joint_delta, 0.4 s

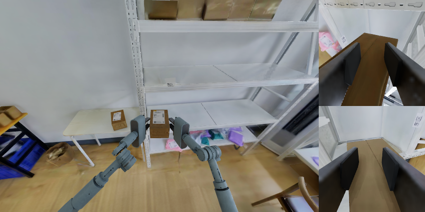R joints 128 -96 -102 -95 11 44 84, 681 -83 356, 90 34 -28, -30 -1 -95, 37. L joints -116 -96 141 -108 33 59 -132, 677 66 361, 88 -31 -37, 39 0 92, 38. Base. Camera 168 -1 883, 80 -1 -61, 0 -100 1

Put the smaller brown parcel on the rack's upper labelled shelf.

R521508493478494537524499 L478500510485487533500498
